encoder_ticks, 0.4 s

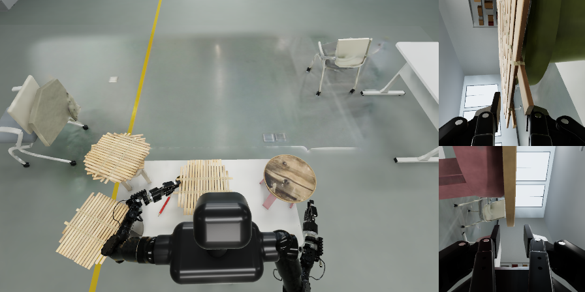R joints -33 -8 114 74 -64 22 37, 250 -527 250, 97 -26 0, 0 0 100, 31. L joints -8 35 -65 -70 66 -48 -29, 373 209 260, 51 -85 -14, -7 12 -99, 28. Camera -95 5 1431, 52 -3 -85, -2 -100 2
1670,1957,3346,2890,1316,2295,2469,31,1953,2447,1309,1255,2803,1503,1713,28

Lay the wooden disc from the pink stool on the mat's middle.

1670,1957,3346,2890,1316,2295,2469,32,1947,2462,1307,1290,2823,1481,1671,28
